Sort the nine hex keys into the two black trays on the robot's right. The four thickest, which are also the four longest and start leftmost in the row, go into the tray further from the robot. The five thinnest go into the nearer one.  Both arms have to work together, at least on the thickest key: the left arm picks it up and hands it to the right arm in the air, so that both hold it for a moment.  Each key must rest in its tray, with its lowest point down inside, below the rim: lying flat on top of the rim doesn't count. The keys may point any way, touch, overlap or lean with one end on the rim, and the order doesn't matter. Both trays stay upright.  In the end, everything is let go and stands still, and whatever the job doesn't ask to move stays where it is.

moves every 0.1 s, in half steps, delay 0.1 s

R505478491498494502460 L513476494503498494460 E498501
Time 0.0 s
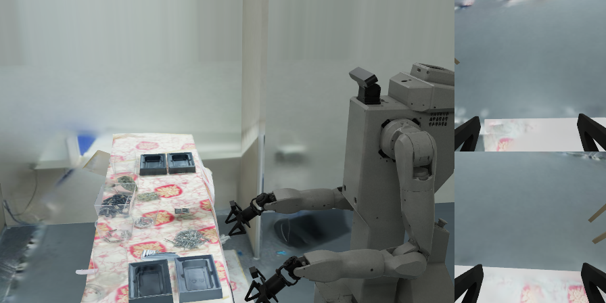C520 R501780773421561494482487598083e652750791 L522780629425562478484515598082e670750662 E500531

R517464482495490503460 L529456484504496488460
R524440473493484507469 L539426479506496485460
R531430470493480507490 L555422468507496483466
R525462479495486503500 L532442476504498488482
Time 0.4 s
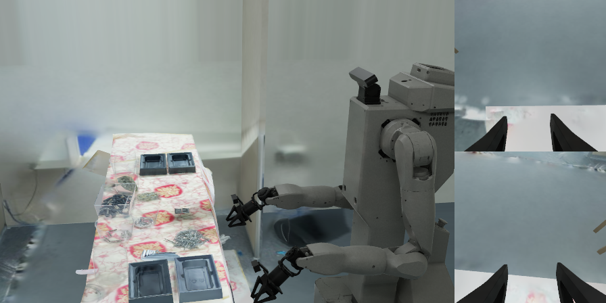C520 R504767768419556483473490596044e654749795 L528766627430569481483510598023e672748654 E500531

R525452481495486503500e514498528 L535438471503496482494e518398191
R526434473493482505500e512506532 L549428469506496471500e502370161
R529418464491478509500 L569398455509494463500e492334145
R531428468493480509500 L591368442512492455500e488296137
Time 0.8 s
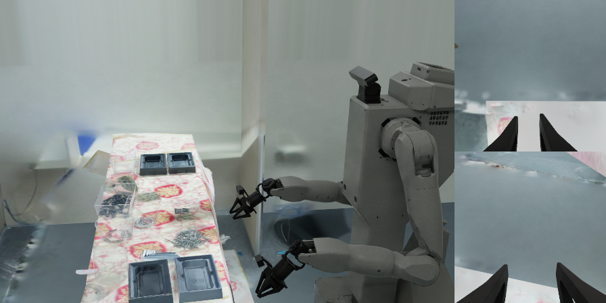C520 R507754762419551472464494593044e656748799 L530764627432571483483507598019e674744638 E500531

R525466479495488503500 L589378444509494455500e486292163
R513498494 L590402450507494454500e486294191
R516484484498490502500 L610390441510494447500e490280206
R516484484498490502500 L606408451507496449500e490286234
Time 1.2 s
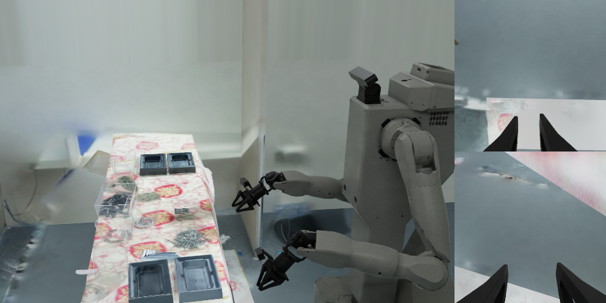C520 R510745758420547464457495590044e656748803 L532754624435575486482504598019e672734616 E500531

R522460475495486503500 L622390437508494443500e479178186
R516478484496492501500 L612404441505494448500e477188214
R511492492e501498520 L607418445505494450500e476200244
R517478480497490504500e498496526 L626402425506490442500e484162249
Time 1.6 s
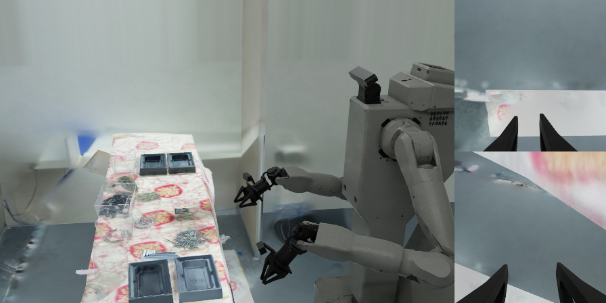C520 R513739755421545458452498588044e656747806 L535747623439579490485501599019e670720599 E500531

R516482484500490502500 L620414424506488446500e486180278
R509490493500494502500 L614426423503486450500e487200306
R504510499 L606436426500486456500e492222333
R515482480496490501500 L620416410503484450500e502204345
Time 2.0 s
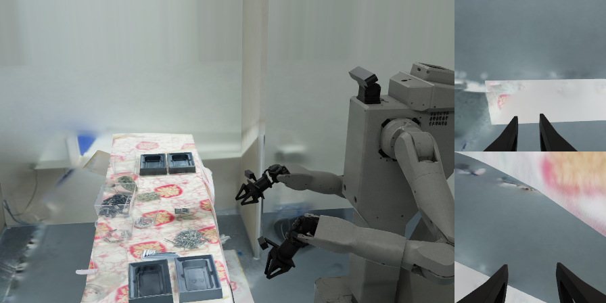C520 R514736754422544456449497586044e655746808 L539743623445583492486500599019e669706586 E500531

R515480480496490501500 L610424413502484456500e507232370
R510490489 L597434417501482462500e507262394
R515478480497492504500 L605416404504482458500e520250406
R515482480497492504500e497496522 L589424414503484466500e521288426
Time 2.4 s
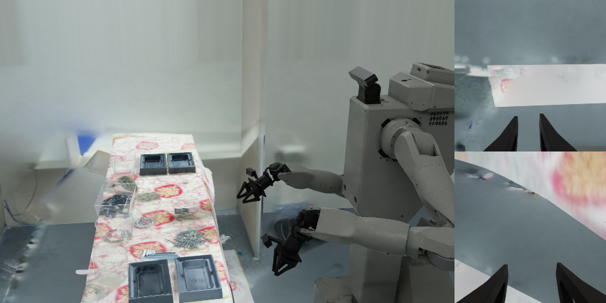C520 R516731750424540450445499583044e655746810 L547737618457590494485499599019e668684574 E500531

R521460467493486505500e490496529 L595406403505482462500e533284438
R524446457493480507500 L598396397505484464500e546278450
R519460468495486507500 L579412412504486472500e542320464
R519454464495486509500 L580404408505486477500e552316475
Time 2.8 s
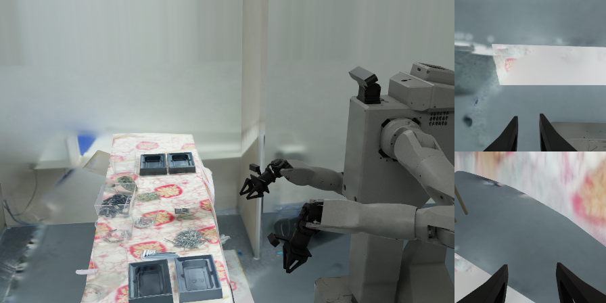C520 R520721744427534441437499578044e652745813 L557728610471595495481499598019e671663568 E500531

R525454451493482505500 L576398406507488483500e563298487
R531442438491478507500 L578402404506490485500e564264501
R527436439491478507500 L583410401506490485500e556230520
R529436441491480505500e456498514 L591416402508492485500e545208541
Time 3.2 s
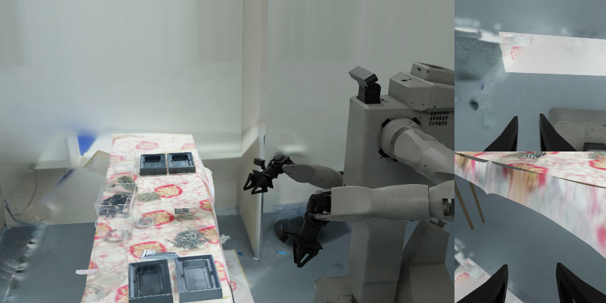C520 R525711732435528429427502568044e647744814 L564717601474597498477496597019e677641567 E500531

R529436440493478503500e448504513 L592414396508492485500e542216557
R527440439495478507500 L593406390508492487500e542222573
R513474466497488504500 L576410406506494489500e526244572
R516478462496490501500 L578402394506494489500e526254583
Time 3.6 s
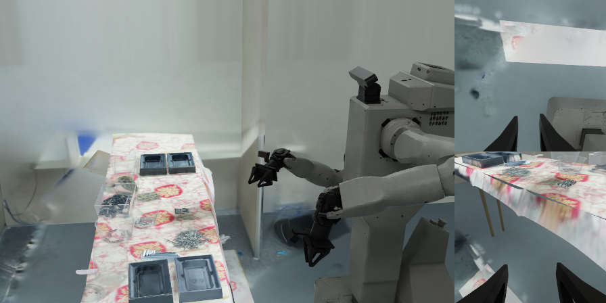C520 R529700723442523422420501559044e640743814 L570713595478598501476493597019e681623569 E500531

R523474451494486501500e469500502 L580402390506494489500e528270589
R520480460496488501500e472496510 L570418407503494490500e512298585
R509484481499494504500 L558430417501494492500e502324581
R507480479499492504500 L561430414503494492500e503344579
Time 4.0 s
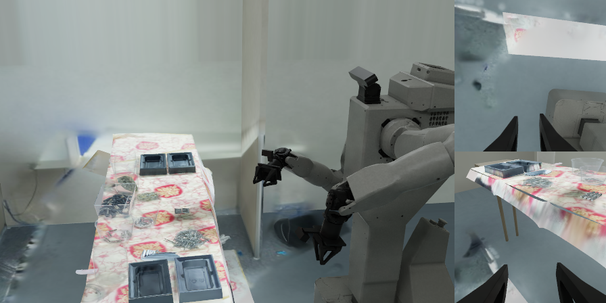C520 R533696716448521417415502553044e635743813 L577706587481598505474490596019e684603576 E500531

R519472450495484503500 L564434408503496492500e505368576
R519476452495486503500 L554446419501496492500e498392566
R517472454493488503500e462496497 L548450418499496494500e500416557
R522472447494486501500e458494498 L544458421499496494500e500440544
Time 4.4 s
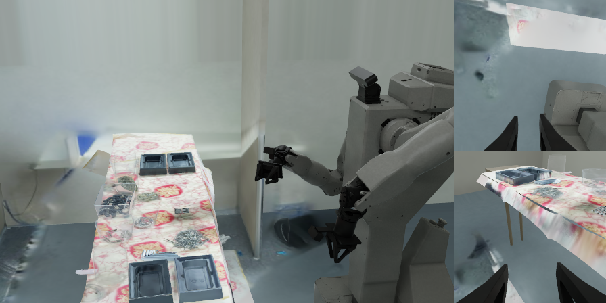C520 R535690708455517413411502546044e630742812 L586697575484598509472487595019e685586584 E500531

R521482454498486502500 L531476442
R514474458495488503500 L527482449501498496500
R518472446493486503500 L531484450e488472525
R519480450493486503500e463496489 L525486455502498498500e473460531
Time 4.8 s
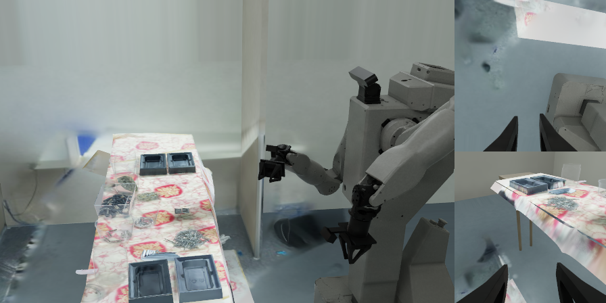C520 R540685696464514408407503536044e622741810 L594692564487598512470485594019e685578590 E500531

R522476449493486503500e459492492 L525476441497498495500
R517476450495486503500 L533476440501498494500
R510478459497490504500 L523484453e475476521
R517472452495488503500 L525486451500498498500e462470525
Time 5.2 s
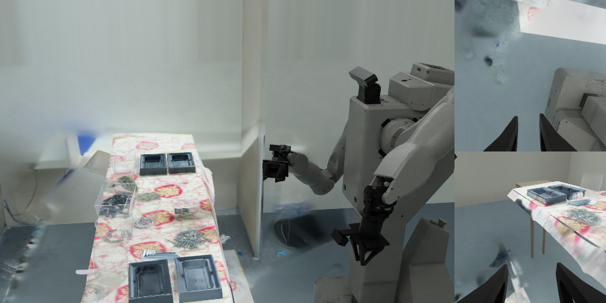C520 R543681689471511405405502530044e616739807 L599687554489599513467484593019e682573594 E500531

R524474443493484503500 L534482444501500494500
R519480450494486501500e462492484 L528482449
R514478460495490503500e461488490 L521482451498498498500e461478521
R511482467497490504500 L520488462e446474525
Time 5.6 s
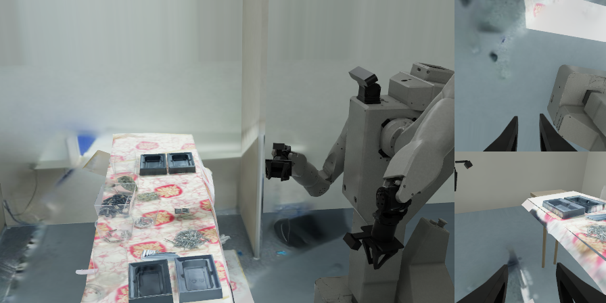C520 R548676678481507402402502519044e609738801 L604684547490598515467482593019e678569597 E500531

R509484469497492504500 L524488459499500494500e440474526
R511488469496492501500 L520488458497500493500
R513494478496494501500e480494497 L509496477
R509496483498496502500e481492505 L507498483e451486519
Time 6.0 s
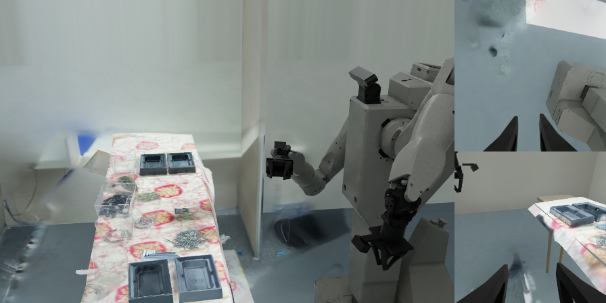C520 R550672673486504401401501515044e604736800 L608681541492598516466482592019e669565601 E500531

R504500488500496502500 L509500483e440484524
R501498490 L513500482e438486521
R503498490498496500500 L509496483499502496500
R506498489e486494502 L504496484
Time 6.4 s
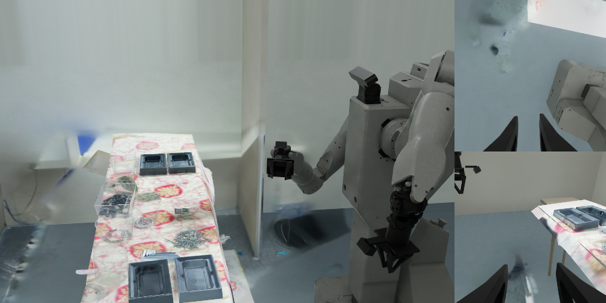C520 R550671671487504401401500513044e601734800 L610680539493598517465482592019e663564603 E500531

R506500487e483492506 L504498484e466500509
R506500489500498502500 L506502487e460498512
L505504491
R500504500 L499502496
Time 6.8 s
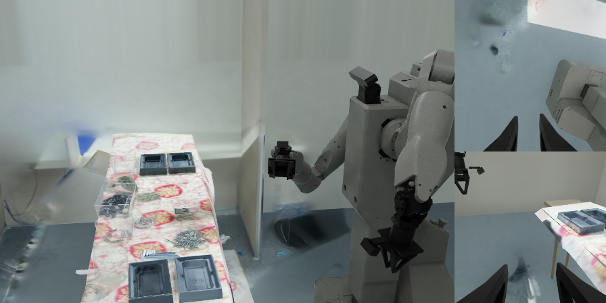C520 R551670669488504401401500512044e600733800 L612680537494598517464482592019e660563604 E500531

R500506500 L494502499
R502506500 L494502497
R502506500 L496502497
R500506500 L496502499
R500504500 L496502499
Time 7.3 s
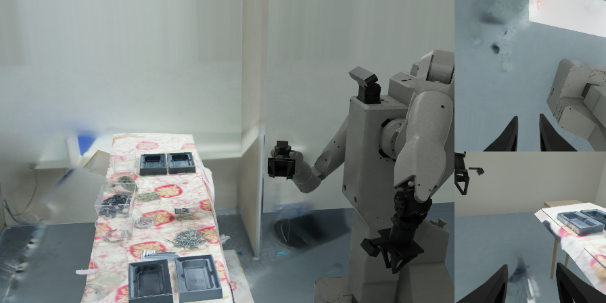C520 R551670669488503401401500512044e599733800 L612680537494598517465482592019e658563604 E500531

hold
R500504500 L500504500
R500504500 L500504500
R500504500 L500504500
R500504500 L500504500
R500504500
R500504500 L500504500
R500504500
R500504500 L500504500 E609625
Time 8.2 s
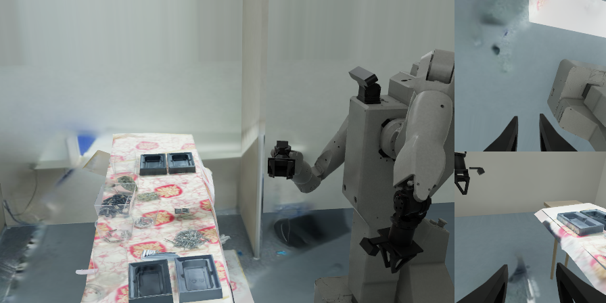C520 R551670669488503401401500512044e599733800 L612680537494598516465482592019e658563604 E508541

R500504500 L500504500 E610625
R500504500 L500504500 E577583
R500504500 L500504500 E521520
R500504500 L500504500
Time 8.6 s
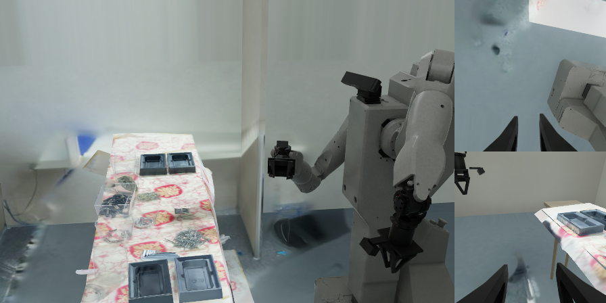C520 R551670669488503401401500512044e599733800 L611680537494598516465482592019e658563604 E522556

R500504500 L500504500 B505499498
B510497495
R500504500 L500504500 B514496493
B518495492
R500504500 L500504500 B519494492
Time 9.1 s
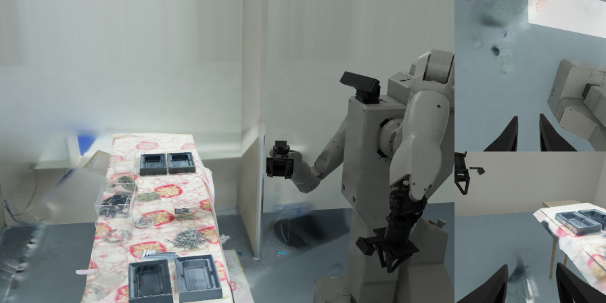C520 R547670671487503401401500513044e597733801 L606680537494598517466482592019e654563604 E522556

R500504500 L500504500 B520493492
R500504500 L500504500 B520493492
L500504500 B520493492
L500504500 B520493492
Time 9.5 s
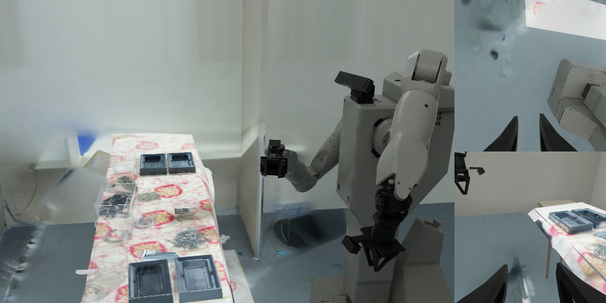C520 R542670673486503401401500514044e594733802 L599680539494598517468482593019e648563605 E522556

L500504500 B520493492
B520493492
L500504500 B520493492
L500504500 B520493492
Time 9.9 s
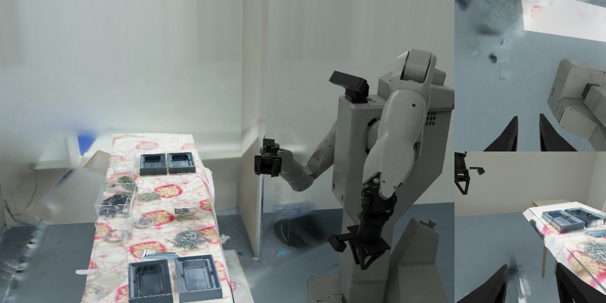C520 R535670676484503401401500516044e590733804 L590680541494598517469482593019e640563606 E522556

R500504500 L500504500 B520494492
B519494491
L500504500 B519494491
R500504500 B519493492
